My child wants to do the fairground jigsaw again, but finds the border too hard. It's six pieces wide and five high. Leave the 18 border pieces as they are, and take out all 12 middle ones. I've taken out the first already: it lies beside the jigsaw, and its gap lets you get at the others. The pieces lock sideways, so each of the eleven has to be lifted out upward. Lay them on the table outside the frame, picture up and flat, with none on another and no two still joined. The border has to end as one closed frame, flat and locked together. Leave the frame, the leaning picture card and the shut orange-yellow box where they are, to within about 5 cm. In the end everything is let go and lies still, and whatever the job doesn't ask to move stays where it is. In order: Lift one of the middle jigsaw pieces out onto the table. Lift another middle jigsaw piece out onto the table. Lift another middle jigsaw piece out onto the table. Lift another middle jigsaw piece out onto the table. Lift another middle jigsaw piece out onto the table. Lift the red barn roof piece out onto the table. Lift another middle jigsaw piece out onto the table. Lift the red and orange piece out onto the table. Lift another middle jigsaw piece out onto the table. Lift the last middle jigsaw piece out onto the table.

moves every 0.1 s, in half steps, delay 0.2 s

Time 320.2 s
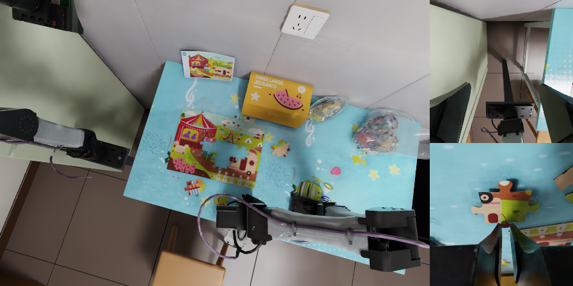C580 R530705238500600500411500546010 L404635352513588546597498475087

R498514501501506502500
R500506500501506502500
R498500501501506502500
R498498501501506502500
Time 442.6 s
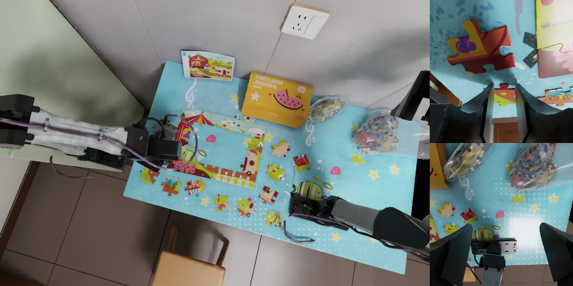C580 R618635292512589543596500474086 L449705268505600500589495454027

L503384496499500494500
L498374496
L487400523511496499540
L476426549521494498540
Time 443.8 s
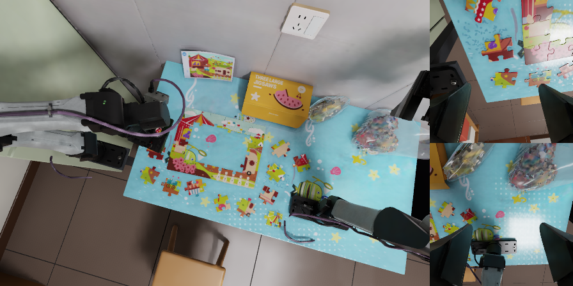C580 R618635292512589543596500474086 L450679288513598513592493462087

L478446570518504495500
L476444571518504495500
L473440573519502497500
L475444565516502496500
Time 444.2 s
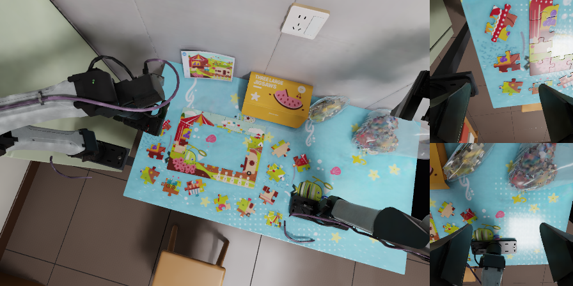C580 R618635292512589543596500474086 L448674298514598517592494462087

L472444567519502497500
L467444570517504498500
L470448559515502499500
L467444562517502498500
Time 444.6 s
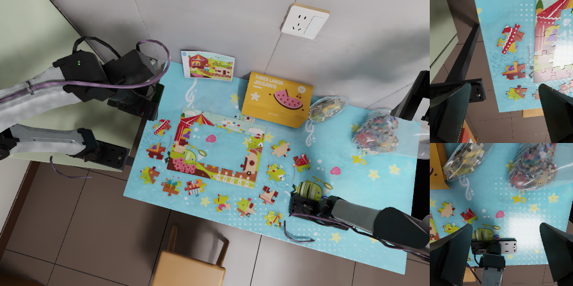C580 R618635292512589543596500474086 L445669309514597522593494465087

L465444562515504499500
L466450556513502500500
L466448556513502500500
L464450555511504499500
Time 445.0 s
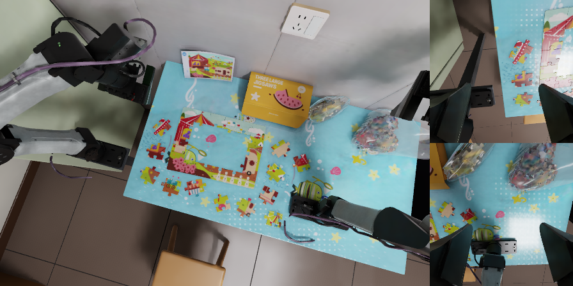C580 R618635292512589543596500474086 L440662319515595528594494467087

L467454549509504500500
L463450549509504500500
L462448547509504500500
L463454542508504498500
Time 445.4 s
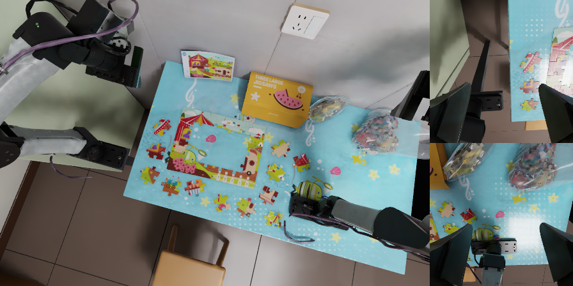C580 R618635292512589543596500474086 L435657327514594532595496469087

L460450544510504497500
L454448542508504498500
L461452538508504498500
L459450538511504499500
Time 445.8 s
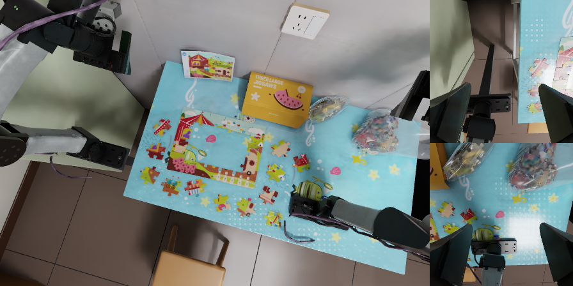C580 R618635292512589543596500474086 L428652336513593534596497472087

L452450534508506498500
L458452531508504498500
L451450532510504497500
L453454527508506498500
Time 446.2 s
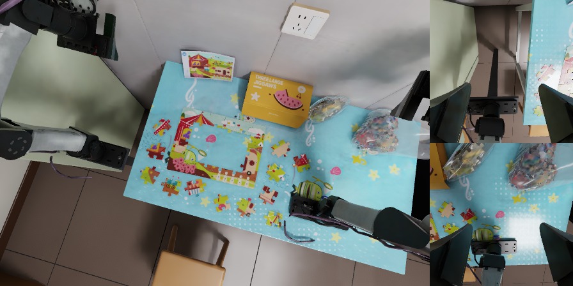C580 R618635292512589543596500474086 L420646343513592538597497475087

L455454526508504498500
L459458521509504500500
L469462514508506498500
L473466512508506498500
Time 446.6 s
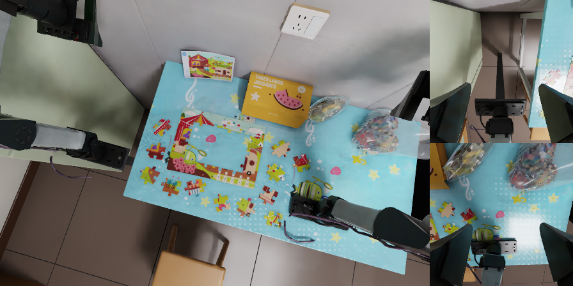C580 R618635292512589543596500474086 L412641348512591540597498476087

L478468509508504498500
L484472508506506499500
L488474507508504498500
L488474507508502498500
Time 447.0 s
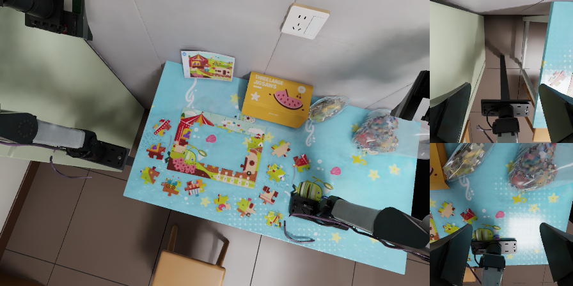C580 R618635292512589543596500474086 L407639350513590542597498476087

L487474505508502498500
L488472507510502497500
L488474507511502499500
L495478503508502498500
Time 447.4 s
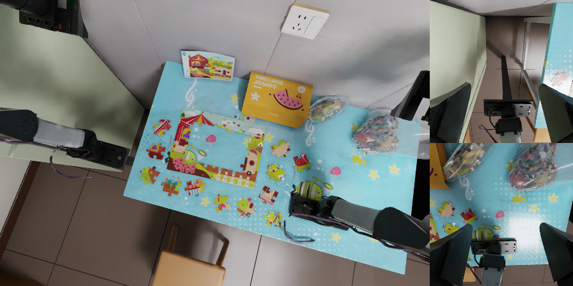C580 R618635292512589543596500474086 L405637351513590543597498476087

L499478503508502498500
L502478504508502498500
L501480502506502499500
L501482502506502499500
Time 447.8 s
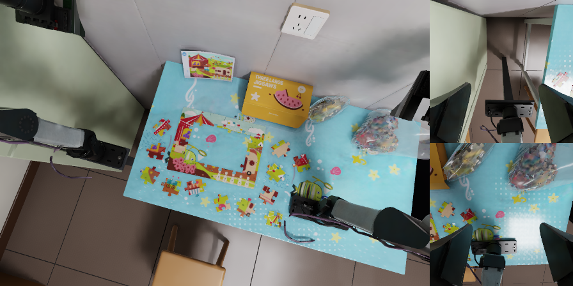C580 R618635292512589543596500474086 L404637351513589543597498476087

L501482502506502499500
L501482502506502499500
L501482502506502499500
L501482502506502499500
L501482502508502498500
L501480502508502498500
L501484502506502499500
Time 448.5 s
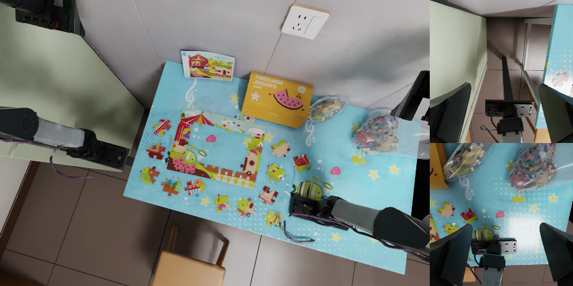C580 R618635292512589543596500474086 L404637352513589543597498476087

L501484502506502499500
L500484500506502499500
L502486499
L502486499
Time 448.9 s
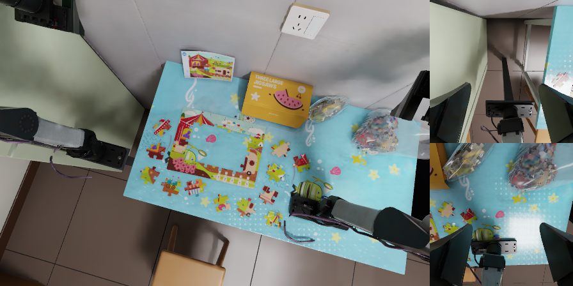C580 R618635292512589543596500474086 L404636352513589544597498476087

L500486500
L502486499
L502486499
L502486499
L502486499
L502486499
L500488500
L500490500
L499494498
L499494498
L499496498
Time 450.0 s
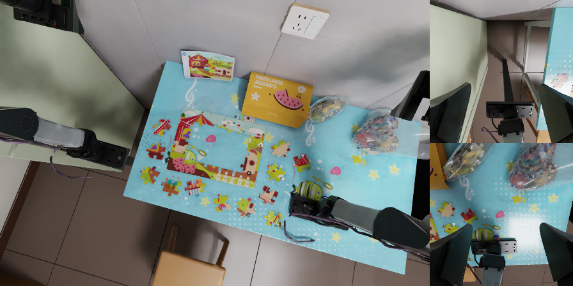C580 R618635292512589543596500474086 L404635352513588545597498475087

L499496498
L499496498
L499496498
L499496498
L499496498
L499496498
L499496498
L499496498
L501496497
hold
L501496497
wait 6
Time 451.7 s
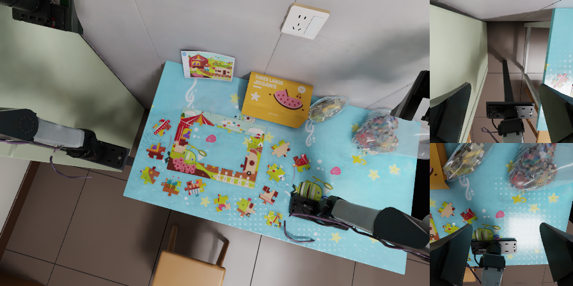C580 R618635292512589543596500474086 L404635352514588546597498475087

done
